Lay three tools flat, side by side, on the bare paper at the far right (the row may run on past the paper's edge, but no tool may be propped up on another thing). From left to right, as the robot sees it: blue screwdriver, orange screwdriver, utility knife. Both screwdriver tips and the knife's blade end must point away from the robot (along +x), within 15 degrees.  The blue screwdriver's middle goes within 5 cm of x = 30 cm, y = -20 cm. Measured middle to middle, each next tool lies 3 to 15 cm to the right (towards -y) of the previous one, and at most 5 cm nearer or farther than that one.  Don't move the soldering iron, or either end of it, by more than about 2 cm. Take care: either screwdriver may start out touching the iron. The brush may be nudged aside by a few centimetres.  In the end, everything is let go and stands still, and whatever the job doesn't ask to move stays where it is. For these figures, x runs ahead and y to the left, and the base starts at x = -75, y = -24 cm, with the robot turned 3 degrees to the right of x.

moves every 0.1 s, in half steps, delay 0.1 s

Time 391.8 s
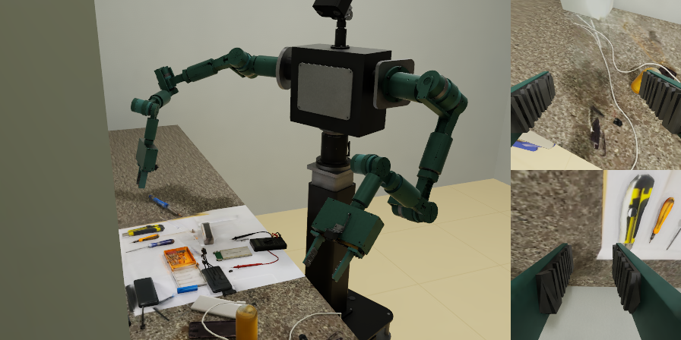C520 R386680701477597490539500408035e407598777 L537655504446568450431499572080e621648573 E500554

done
